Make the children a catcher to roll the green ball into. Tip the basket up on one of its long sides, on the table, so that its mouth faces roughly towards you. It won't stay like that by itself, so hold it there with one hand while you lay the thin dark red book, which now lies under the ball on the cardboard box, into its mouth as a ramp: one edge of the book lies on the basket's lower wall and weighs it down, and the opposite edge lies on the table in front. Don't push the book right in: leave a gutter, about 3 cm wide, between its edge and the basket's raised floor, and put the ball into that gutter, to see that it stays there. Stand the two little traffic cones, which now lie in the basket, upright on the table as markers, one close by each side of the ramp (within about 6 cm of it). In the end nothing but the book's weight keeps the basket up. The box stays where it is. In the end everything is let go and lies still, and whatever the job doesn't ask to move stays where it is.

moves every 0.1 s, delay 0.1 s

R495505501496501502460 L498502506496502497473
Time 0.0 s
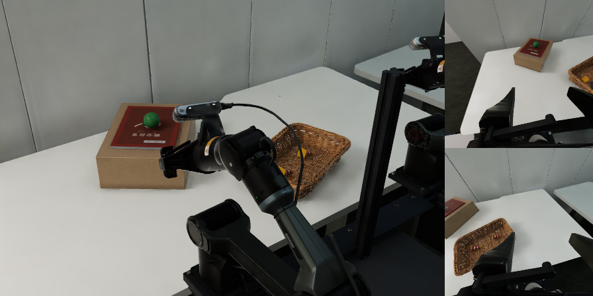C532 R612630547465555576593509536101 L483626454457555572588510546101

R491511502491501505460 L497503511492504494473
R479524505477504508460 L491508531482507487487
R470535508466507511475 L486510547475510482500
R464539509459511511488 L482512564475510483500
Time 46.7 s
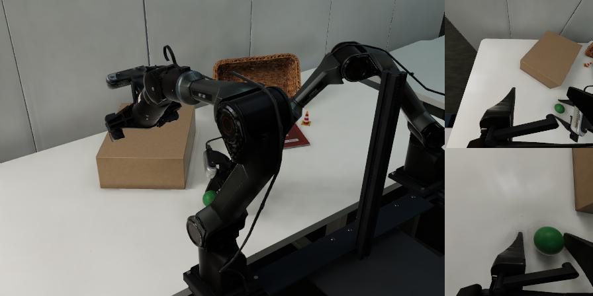C532 R490694500445584493487499599067 L451631490461574555581499559100

R500500500500500500470
R501500500500500499487
R501500500500500499487
R500500500500500500487
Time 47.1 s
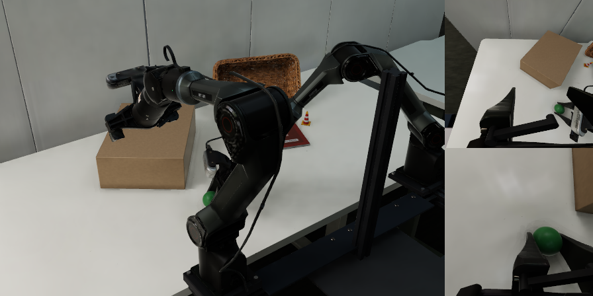C532 R490694500445583493487499599043 L451631490461574555581499559100

hold
hold
hold
hold
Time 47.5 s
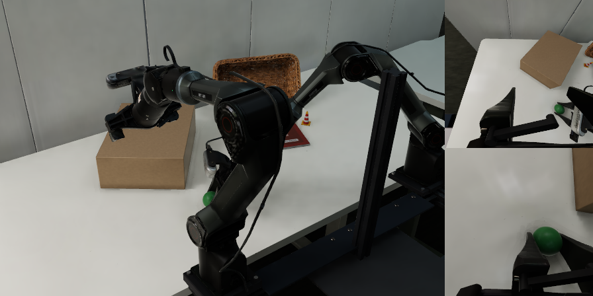C532 R490695500445584493487500599043 L451631490461574555581499559100

R500494501
R500489501
R503478507499502500490
R505467514498504500490
R512468534497509502490
R520476551495513502490
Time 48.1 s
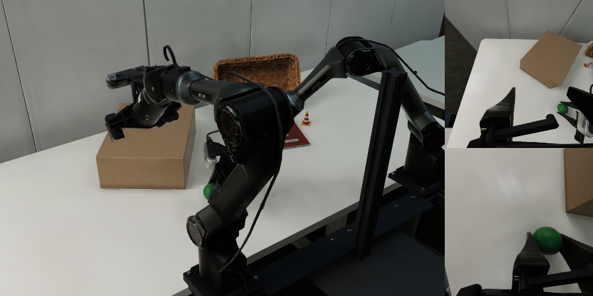C532 R491688503445583494490501599043 L451631490461574555581499559100

R527486567495518503490
R528489575495520505490
R528488577496523507490
R527487577498523509490
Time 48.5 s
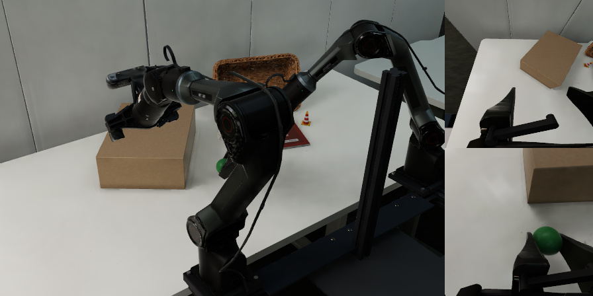C532 R499684525443582501510506599043 L451631490461574555581499559100

R527487577500524510490
R528487578502524510490
R528487579504525509490
R529486580506526509490
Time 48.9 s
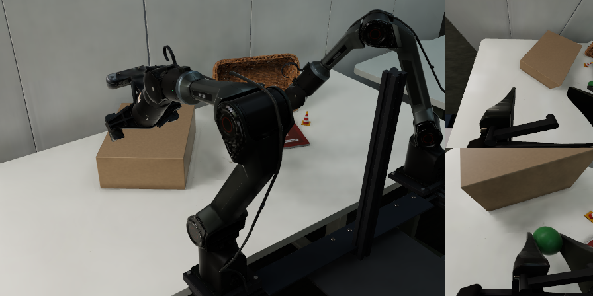C532 R507681548439578514534509594043 L451631490461574555581499559100

R530486580508525509490
R531486581509526509490
R531486580511525508490
R531487580512525506490
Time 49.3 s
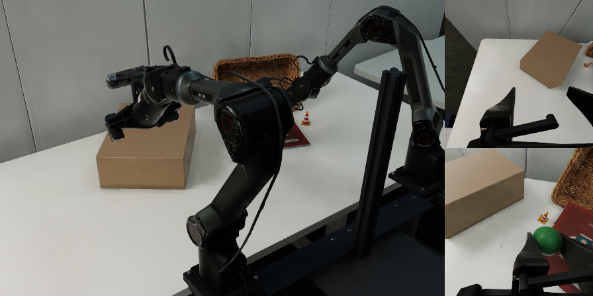C532 R517677579440569540561507579043 L451631490461574555581499559100

R532489580512526505490
R532489581513526504490
R526493577512523504490
R522499572512520503490
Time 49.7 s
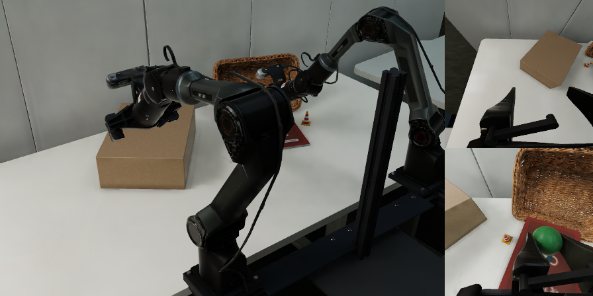C532 R526674605451559564581503559043 L451631490461574555581499559100

R509513559509514502490
R499523549506509501490
R493527536503504500490
R491527528
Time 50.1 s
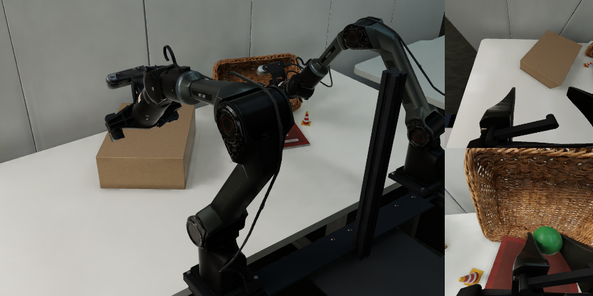C532 R529680625461553575589501546043 L451631490461574555581499559100

R493519519
R494514512
R495508507
R496504504
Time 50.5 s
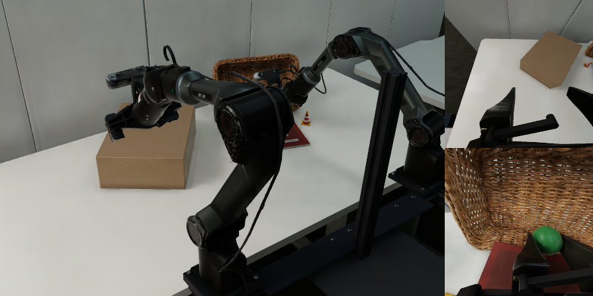C532 R527687631462552576589500545043 L451631490461574555581499559100

R498501502
R499499502
R499499501
R499499501
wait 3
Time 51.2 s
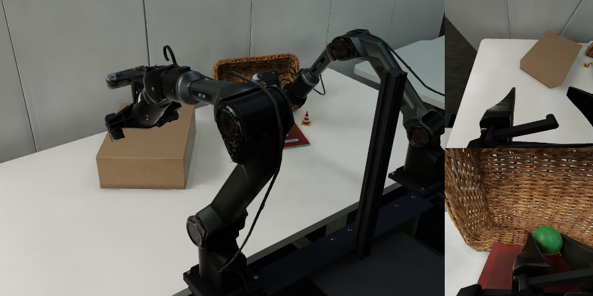C532 R526688632462552576589500545043 L451631490461574555581499559100

R500499501501500500521
R500499501501500500521
R500499501501500500514
hold
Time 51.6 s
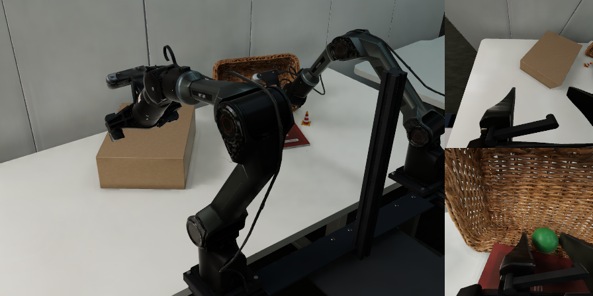C532 R526688632461552576589500545062 L451631490461574555581499559100

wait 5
R502498497
R503495494
R506489486
R509482479
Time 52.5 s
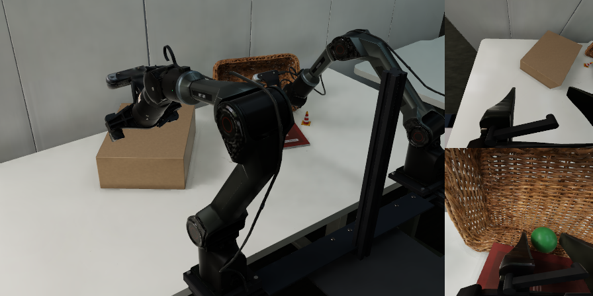C532 R527688631462552577589499545063 L451631490461574555581499559100

R512473467498500500500
R512470456497499500500
R514470444495499498500
R515471437493499497500
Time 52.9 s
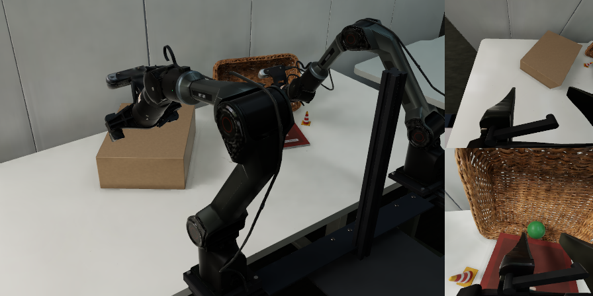C532 R531679621462553576589500545063 L451631490461574555581499559100

R517471430492499495500
R519472425491498495500
R519476427490498495500
R518479431490498495500
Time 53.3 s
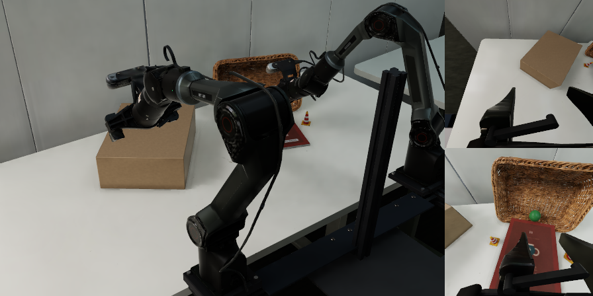C532 R537668600463559572589499546063 L451631490461574555581499559100

R514485446492498496500
R510491458493497497500
R507497475495498498500
R504500487497498498500
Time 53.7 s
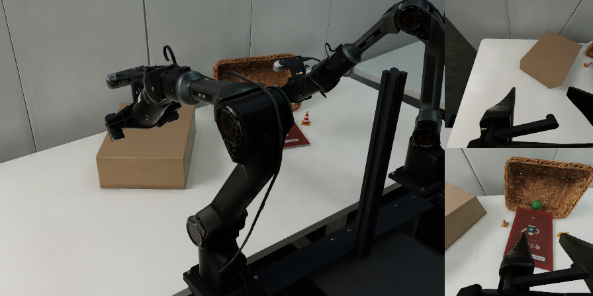C532 R540661584464565567588500547063 L451631490461574555581499559100

R502502492
R501502493
R501502494
R501502494
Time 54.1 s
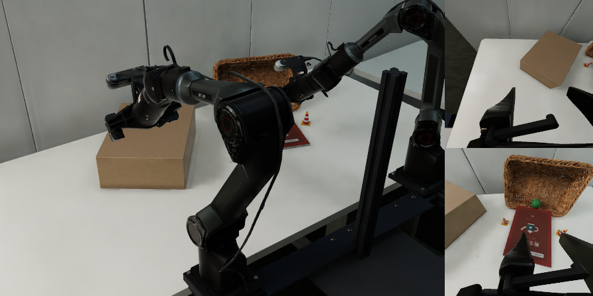C532 R541661583465566567588500547063 L451631490461574555581499559100

R500502495
R499501495
R499501497
hold
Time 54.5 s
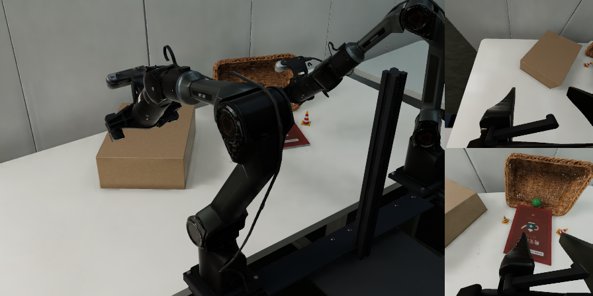C532 R541661582464566566588500548063 L451631490461574555581499559100

hold
hold
hold
hold
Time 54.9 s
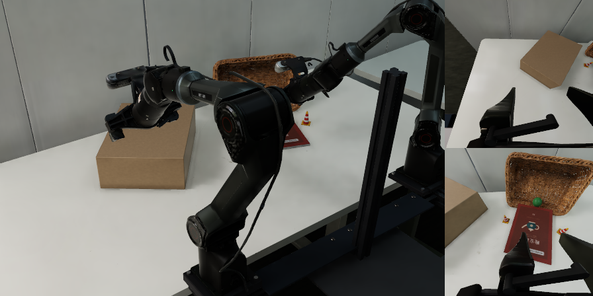C532 R541661582464567565587500548063 L451631490461574555581499559100

hold
hold
hold
hold
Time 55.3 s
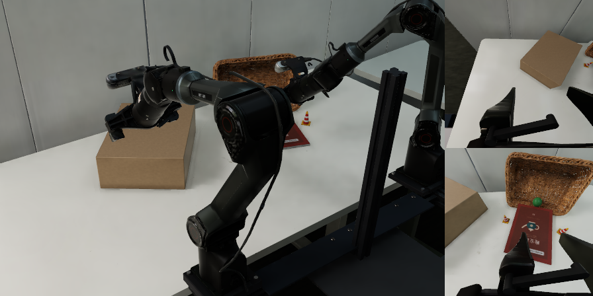C532 R541661582464567565587500548063 L451631490461574555581499559100

hold
hold
hold
hold
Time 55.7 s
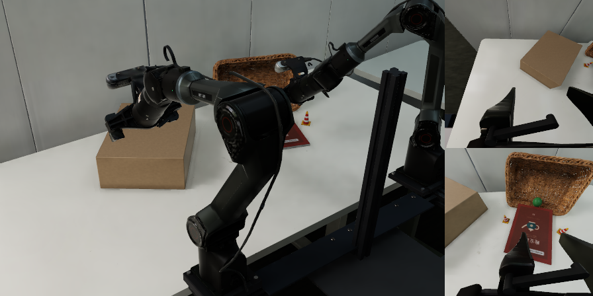C532 R541661582464567565587500548063 L451631490461574555581499559100

hold
hold
hold
hold
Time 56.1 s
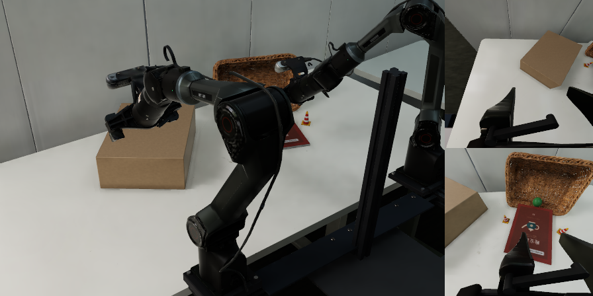C532 R541661582464567565587500548063 L451631490461574555581499559100

done
